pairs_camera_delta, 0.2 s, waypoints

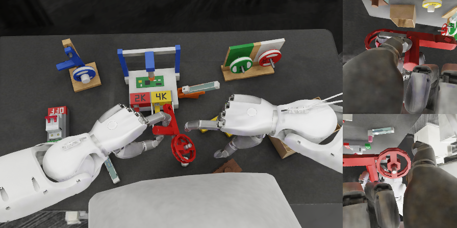R 81 56 665, -60 36 72, 71 65 27, 84, tips -52 -46 202, -50 -144 200, -16 -72 106, 1 -77 95, 21 -84 84. L -19 39 676, 69 4 72, 28 -94 -21, 17, tips -42 82 195, -41 109 195, -17 71 106, 1 78 96, 18 81 87. Camera 840, 0 -37 -93

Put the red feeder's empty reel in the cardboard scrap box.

R: position x=-16 y=+2 z=-16 rotation rx=+6.8 ry=-2.7 rz=-3.7 grip=+2 thumb thumb_x=+0 thumb_y=-1 thumb_z=+0 index index_x=+0 index_y=+1 index_z=+0 | L: position x=+0 y=+0 z=+0 grip=-17 thumb thumb_x=+0 thumb_y=+0 thumb_z=+0
